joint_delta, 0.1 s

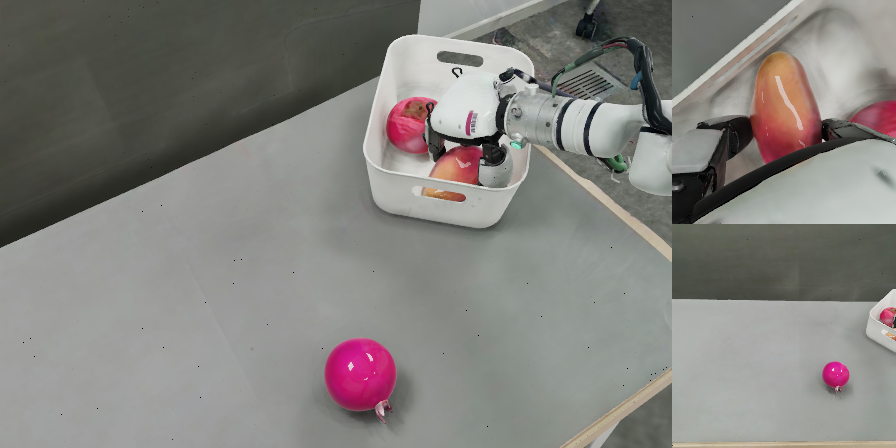R joints -109 22 -49 37 73 43 37, 469 -303 36, 10 2 -100, 99 -5 10, 58, tips 9 30 159, 8 113 166, -3 67 86, -21 69 81, -40 70 72. Camera 101 266 752, 46 -42 -78, -68 -73 -1

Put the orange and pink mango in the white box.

R505498500505499497497516t500500500i500500500
